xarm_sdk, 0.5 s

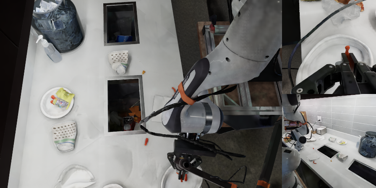R 278 513 68, 11 82 -56, 99 -13 -1, 9. Camera 431 499 904, 0 -36 -93, -100 0 0
arm.set_servo_cartesian([277.6, 512.9, 67.7, -179.3, -55.9, 81.7])
arm.set_gripper_position(91)

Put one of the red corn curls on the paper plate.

arm.set_servo_cartesian([278.9, 514.3, 43.1, -180.0, -55.2, 80.5])
arm.set_gripper_position(87)
